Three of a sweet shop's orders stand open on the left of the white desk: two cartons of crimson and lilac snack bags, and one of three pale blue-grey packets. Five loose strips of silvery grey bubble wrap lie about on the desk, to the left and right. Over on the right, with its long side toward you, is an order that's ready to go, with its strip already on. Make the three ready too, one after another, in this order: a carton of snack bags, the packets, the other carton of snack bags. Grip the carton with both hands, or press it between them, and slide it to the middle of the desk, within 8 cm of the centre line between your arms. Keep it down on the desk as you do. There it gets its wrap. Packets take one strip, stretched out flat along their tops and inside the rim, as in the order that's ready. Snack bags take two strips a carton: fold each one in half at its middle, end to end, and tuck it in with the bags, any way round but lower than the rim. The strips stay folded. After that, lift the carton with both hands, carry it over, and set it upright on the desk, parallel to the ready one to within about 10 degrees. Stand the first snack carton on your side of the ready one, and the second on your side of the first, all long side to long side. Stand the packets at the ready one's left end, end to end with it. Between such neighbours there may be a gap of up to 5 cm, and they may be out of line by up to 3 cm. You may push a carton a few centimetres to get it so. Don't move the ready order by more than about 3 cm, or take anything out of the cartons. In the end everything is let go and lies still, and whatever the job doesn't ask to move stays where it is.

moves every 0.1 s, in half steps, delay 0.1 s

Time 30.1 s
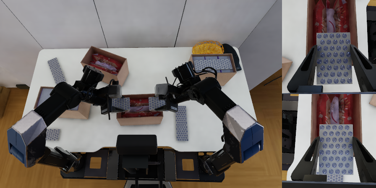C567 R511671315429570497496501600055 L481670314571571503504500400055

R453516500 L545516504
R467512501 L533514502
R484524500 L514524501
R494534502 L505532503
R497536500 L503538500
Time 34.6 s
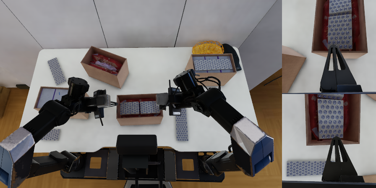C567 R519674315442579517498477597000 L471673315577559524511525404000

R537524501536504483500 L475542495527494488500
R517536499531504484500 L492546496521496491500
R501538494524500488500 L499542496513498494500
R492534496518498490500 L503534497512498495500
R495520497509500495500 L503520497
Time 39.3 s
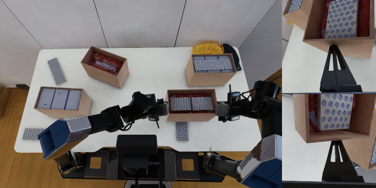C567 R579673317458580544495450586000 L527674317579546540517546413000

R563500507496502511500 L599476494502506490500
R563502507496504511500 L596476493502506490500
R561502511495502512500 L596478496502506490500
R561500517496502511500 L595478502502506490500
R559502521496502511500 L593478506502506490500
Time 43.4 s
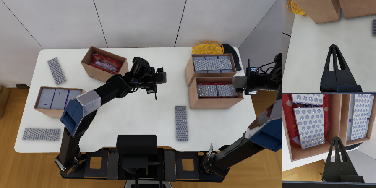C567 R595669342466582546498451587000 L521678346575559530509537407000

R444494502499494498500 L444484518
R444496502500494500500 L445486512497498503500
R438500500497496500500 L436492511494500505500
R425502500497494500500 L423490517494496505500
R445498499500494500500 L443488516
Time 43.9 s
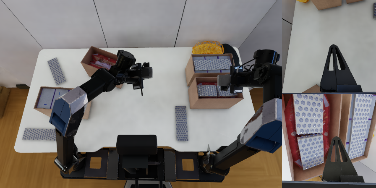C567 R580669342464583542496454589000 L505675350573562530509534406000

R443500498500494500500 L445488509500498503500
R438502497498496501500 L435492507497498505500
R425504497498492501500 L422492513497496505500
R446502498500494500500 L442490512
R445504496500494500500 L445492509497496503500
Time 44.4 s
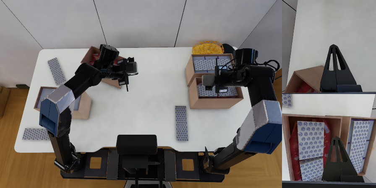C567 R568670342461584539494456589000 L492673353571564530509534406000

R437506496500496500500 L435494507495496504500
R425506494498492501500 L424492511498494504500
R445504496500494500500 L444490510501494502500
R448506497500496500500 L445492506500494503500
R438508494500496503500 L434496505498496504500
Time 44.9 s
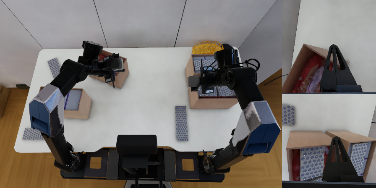C567 R555672342460584537492457590000 L478672355568566531511533406000

R425508494500494503500 L421494508498494504500
R446506495 L442494509498494501500
R445508493501494502500 L445492506500494500500
R438510494 L435494507500494503500
R427512493500494503500 L421494508500492503500
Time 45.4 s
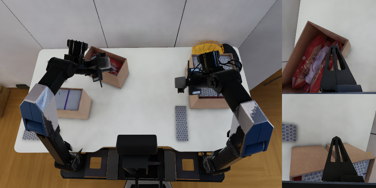C567 R541674341458583536491457590000 L463671356566568532513532406000

R445508493500494503500 L444494508500494503500
R446512495 L444496505500494503500
R438514494501498502500 L436496504501494502500
R424516493501494504500 L421498508500492503500
R445514493 L443496506501494502500
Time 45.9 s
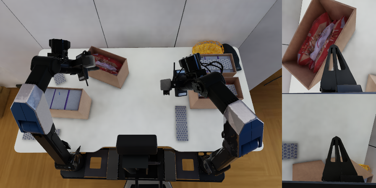C567 R526675340454582536491456589000 L447670358563570535516533407000

R446514495501496502500 L445498506500492500500
R438514494503498503500 L434502505500494500500
R426516489501496504500 L421502505501492502500
R445514491 L441504507498492501500
R447514492501496502500 L444506505498492501500
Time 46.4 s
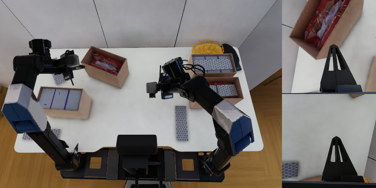C567 R513678338451580535490455589000 L431669359560569540520536409000

R438514494504498505500 L436506504500494500500
R426516489502496506500 L422508503502492499500
R445514491 L442508502500492500500
R447518492501498502500 L443508500500492500500
R437516493504500505500 L436508498502494499500
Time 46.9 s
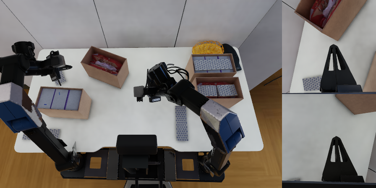C567 R500680336448578535491454588000 L417670359558569544524537410000

R426518486504496505500 L421512498502492499500
R446516488 L442512499499492498500
R445516491503498503500 L444514495499492498500
R437518490505500506500 L439514489502494499500
R426520483505498506500 L423518486502492499500
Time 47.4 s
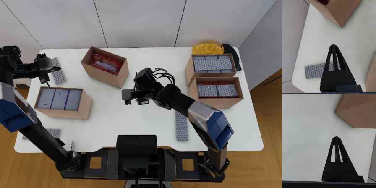C567 R485683335445574539493450586000 L401672358556567549528540413000

R446520485 L444516492499492498500
R447520487503498503500 L447518487499494498500
R439518489505500506500 L444522479502496499500
R428522482505498506500 L430528472500492497500
R448520484 L449524480497492497500
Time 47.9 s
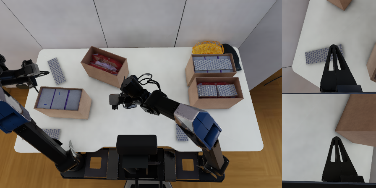C567 R473686332442570541495447584000 L388675354554566552531543415000

R448522484505500503500 L461530472496494495500
R439522486507502505500 L461534462
R427524478506498508500 L452540452496496495500
R446522482504498505500 L465530464495494494500
R449524482504500505500 L480534460494498492500
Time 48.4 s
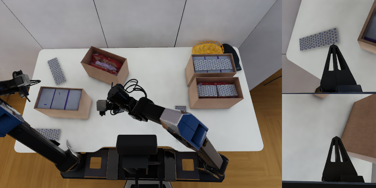C567 R458690328438565544497442582000 L375683345553565554535541416000

R441522482506500508500 L489540449495502494500
R434524477506498508500 L488544442492500491500
R449526480504498505500 L489534455494498492500
R459522485504500505500 L495526463495498494500
R465516490 L502524467495500494500
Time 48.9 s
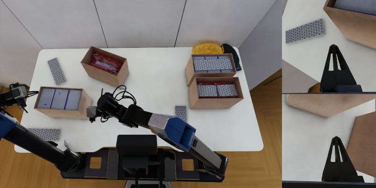C567 R447693325435560547501439579000 L373690336556564552535538415000

R467512488504500505500 L503522469495502494500
R472512492 L502516475498502494500
R478512492503500503500 L503514479496500495500
R482510494 L503514482
R484508493 L503512485497500497500
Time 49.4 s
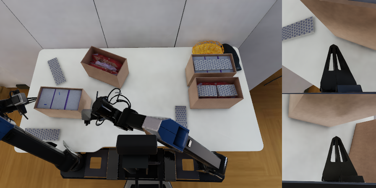C567 R441695323434557549502437577000 L374694330559563550536535413000

R484506493503500503500 L501510486
R484506493 L501510486497500497500
R485506494 L500510487
R492508496 L499508493
R496504498 L500504497
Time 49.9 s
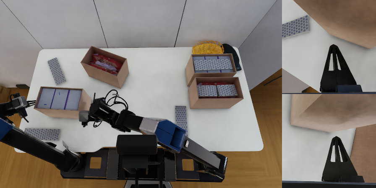C567 R438695323432555549504436576000 L374696327560563550536534413000

R499502498
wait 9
R487498497500500503500 L513500497499502498500
R476496496 L525500495
R473498496501498502500 L527498495
R482504497 L522494498502500499500
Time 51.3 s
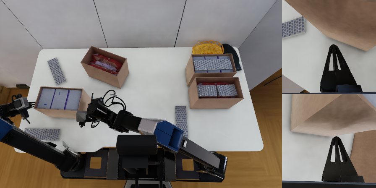C567 R435694322431553550505435576000 L376697326561563548536532412000

R489508499 L517494499
R489504499500498500500 L516496500
R486500499 L518494500
R486502499 L517494499500502500500
R485502497 L517494499
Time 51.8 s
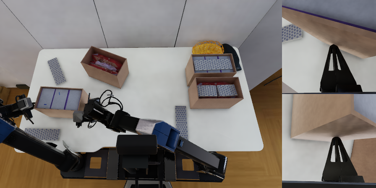C567 R432694322431553550505435576000 L380697325561562548536532413000

R486504496 L517496499
R488504495 L517496499
R488504492 L517496499
R488504492 L517496499498502494500
R488504492 L516496497498502494500
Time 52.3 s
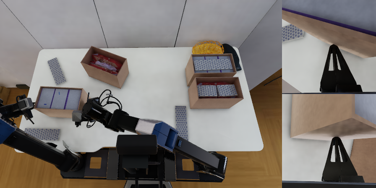C567 R432694323433554550505435576000 L380697325560563549536534413000

R488502492 L516496497498502494500
R488502492 L517494499498502494500
R488504492 L517494499498502494500
R488504492499496506500 L517496499498502494500
R488504492499496506500 L517496499498502494500
R488500492499496506500 L516496497498502494500
R488500492 L516496497498502494500
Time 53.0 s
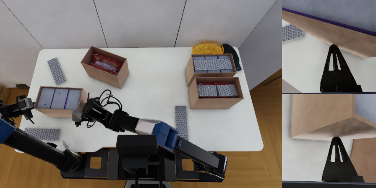C567 R432694323432553551505435576000 L380697325560563549536534413000

R488500492 L516496497498502494500
R488502492 L516496497498502494500
R502500490 L532494497498502494500
R515498490 L546494496498502494500
R544494490 L575492493496504495500
R559484490 L592490491496506495500
R569474489501496504500 L600488489499506496500
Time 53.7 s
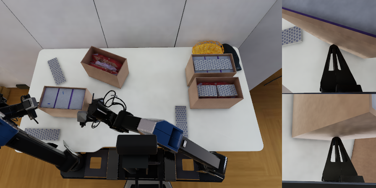C567 R438697323433554550505436576000 L386697326559563550537534413000

R569466489502496506500 L600490489498504494500
R549464490502496509500 L578490490499504496500
R548464492502494512500 L578492490502506496500
R552464493502494512500 L582494492
R546468493502494509500 L575494490502504496500
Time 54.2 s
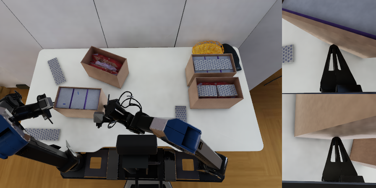C567 R455699322434557550504436577000 L403696325559564549537532413000

R546466493505494509500 L575494487502506496500
R552466493503494510500 L580494490
R543466493503494510500 L572494490
R546464496503494510500 L574492488503506497500
R552464493505494512500 L579494492
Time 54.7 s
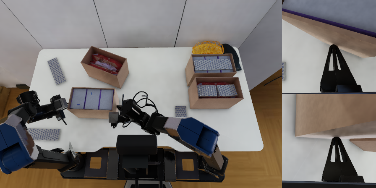C567 R470699321434558549502437578000 L418696324560564549538531413000

R544464497505496512500 L570492491504506499500
R544464497505494512500 L572492490506508498500
R550464498506492511500 L580490493506506498500
R543464498506496511500 L572490490506510498500
R544464497506496511500 L575488490506510498500
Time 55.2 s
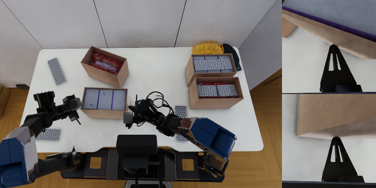C567 R485699321434558548501437578000 L433696324558564550540532414000

R551466496506494511500 L580488496505506496500
R543466498506496511500 L575486493507510496500
R546466499506496511500 L576486491507512496500
R551468496506494511500 L581484495506510495500
R544468500506496511500 L574484496508512494500
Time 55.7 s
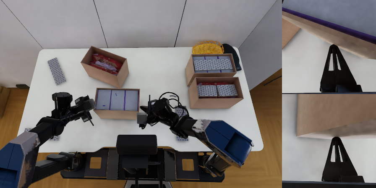C567 R499698320433558547501437578000 L447697323556565551540532414000

R544468500506496511500 L574482496508512494500
R544468500506496511500 L574482501506508495500
R534470500508498509500 L565482500505510493500
R526472500506498508500 L555482501506508492500
R520472499506494508500 L551480502506506492500
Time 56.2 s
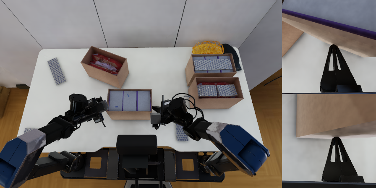C567 R511698320433557547502438578000 L459697322557565550539533414000

R511474501506496508500 L543480501506508492500
R508478501505498506500 L519484505506506495500
R507484499504498505500 L502488506505504496500
R510488500 L495488507503500497500
R510492500 L494490508
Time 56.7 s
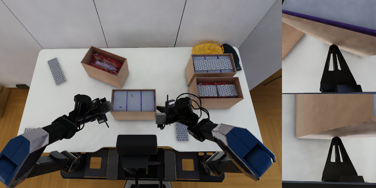C567 R515696320432556547502437578000 L463696321559564549537533413000

R511494501 L491492508
R516496500 L486490509
R518496500 L484490508
R520496499 L482490510
R516496500 L486490509
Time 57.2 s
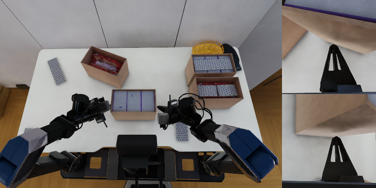C567 R518696320431555547502436577000 L461696321559564549537533413000

R510496500 L492492506
R504496499 L497492505
L497492505
L497490505
L498490507
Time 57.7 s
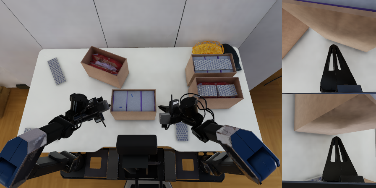C567 R519695320431555547502436577000 L460696322559564549537533413000

L499492506
L500496503
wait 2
L487500500499490498540
L475500498496480498540
L459502495495468497540
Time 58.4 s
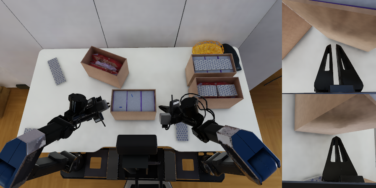C567 R519695320431554548502436577000 L458695322556563553543532416031

L453504490492464496540
L449506488492462496536
L449506488495462497521
L447508487495462497507
L449508485493462495500
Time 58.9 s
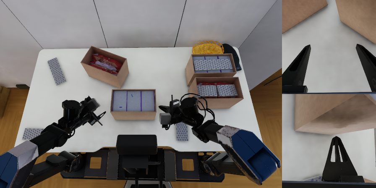C567 R519695320431554548502436577000 L447696321541564565568526431079

L449508485493462495500
L449508485495462497500
L449508485495462497500
L450508487495462497500
L449508485496462495500
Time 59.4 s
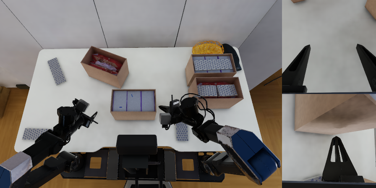C567 R519695320431554548502436577000 L434697318520566572588520457080

L450510484496462495500
L449510482496460495500
L451510481496462495500
L451510481496462495500
L451510481496460495500
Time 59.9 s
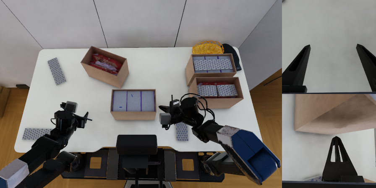C567 R519695320431554548502436577000 L422698315498568574598515489080

L452510480497460497500
L454508479497462497500
L455508477497462497500
L455508477497460497500
L457508476497462497500
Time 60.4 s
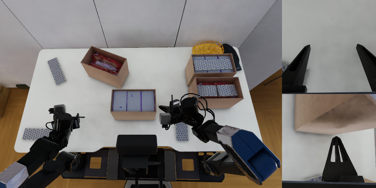C567 R519695320431554548502436577000 L410701310475570567596511524080

L458506478500462497500
L460506476500460497500
L461506475499462498500
L461506475499462498500
L461508475499460498500
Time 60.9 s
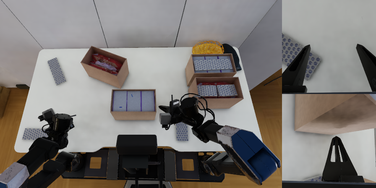C567 R519695320431554548502436577000 L400702304456570557583507555080

L464508475500460500500
L465508474498460501500
L468508474497462500500
L468506474500462500500
L468506474500460500500
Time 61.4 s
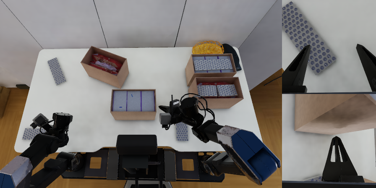C567 R519695320431554548502436577000 L391703298441570539559505580080

L474506475500462500500
L484504484498476501500
L487504487498480501500
L484504487500474500500
L486506486498474501500
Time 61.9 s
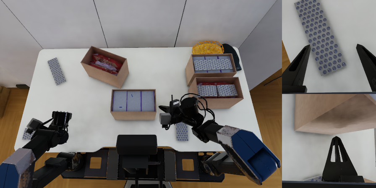C567 R519695320431554548502436577000 L386704293433570524536503593080

L491504492498486501500
L494504492498486501500
L490504491502476499500
L488506489500476500500
L491506492502472499500
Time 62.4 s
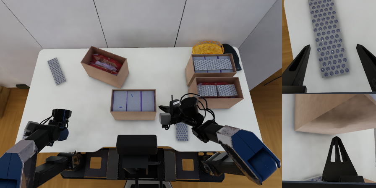C567 R519695320431554548502436577000 L384705291430570513519501598080

L494506492502468499500
L497504497499480498500
L499502498497494500500
hold
hold
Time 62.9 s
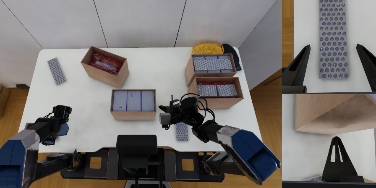C567 R519695320431554548502436577000 L383706289429571502503500600080

hold
L500514500
L500522500
L500526497
L500522497
L502518499
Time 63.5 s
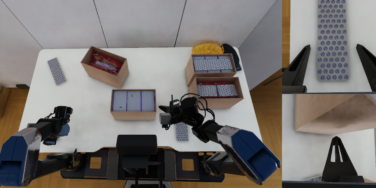C567 R519695320431554548502436577000 L383709290429571503502499600080

L502512499
L502512499
L500516500
L499518498
L500512497
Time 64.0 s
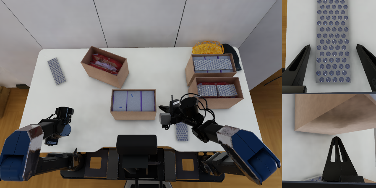C567 R519695320431554548502436577000 L383713290429571503502498600080

L500506497
L502504499
L502504499
L502504499
L500504497
L502504499
hold
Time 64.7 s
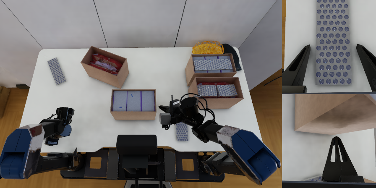C567 R519695320431554548502436577000 L383713290429570502502499600080

hold
hold
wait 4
L502502499499500498467
L502502499499500498467
L503502500500500497480
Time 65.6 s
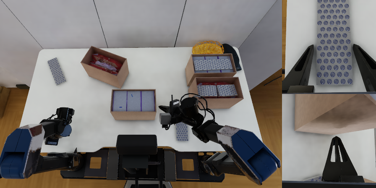C567 R519695320431554548502436577000 L383713290428570502502500600062

L502502499500500497493
L502502499500500497493
L503502500502500499493
L503472500
L500442500
L498422504501510504490
L496416511505518506490
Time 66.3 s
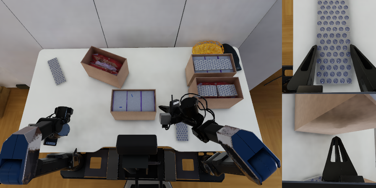C567 R519695320431554548502436577000 L384708289431572500503502600055

L503428513504530505490
L507438518504536505490
L515448521504540505490
L519450523505540503490
L522450523505540503490
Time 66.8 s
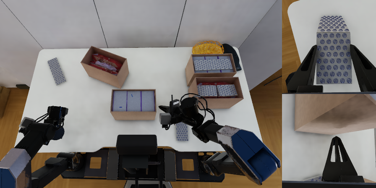C567 R519695320431554548502436577000 L387695292434572520531503595055

L525450524507540502490
L529452525506540501490
L529452525506540501490
L532452526505540503490
L533452524505538503490
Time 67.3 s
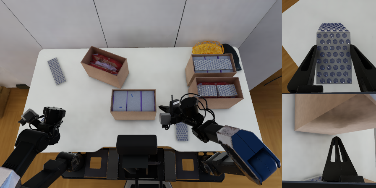C567 R519695320431554548502436577000 L395686298447573543563501577055

L538454523504540502490
L538454523506540501490
L538452523506540501490
L539452522505538503490
L541454521505538503490
